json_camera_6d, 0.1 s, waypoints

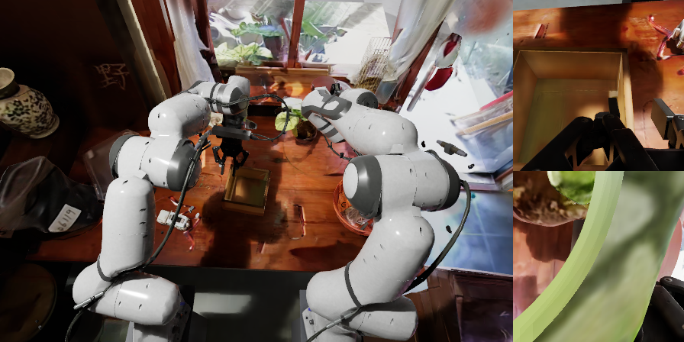R 284 -272 1221, -8 -25 97, -9 -96 -25, 3. L -106 5 1186, -14 96 24, -98 -17 8, 40. Camera 1156, 0 -48 -88
{"right": {"position": [0.284, -0.272, 1.221], "rotation": [-0.993, 0.104, -0.056, -0.086, -0.963, -0.254], "gripper": 0.003}, "left": {"position": [-0.106, 0.005, 1.186], "rotation": [-0.121, 0.224, -0.967, -0.983, -0.166, 0.084], "gripper": 0.040}}

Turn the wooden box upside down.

{"right": {"position": [0.286, -0.279, 1.220], "rotation": [-0.993, 0.099, -0.057, -0.081, -0.961, -0.264], "gripper": 0.000}, "left": {"position": [-0.103, 0.003, 1.181], "rotation": [-0.118, 0.210, -0.970, -0.982, -0.166, 0.084], "gripper": 0.040}}
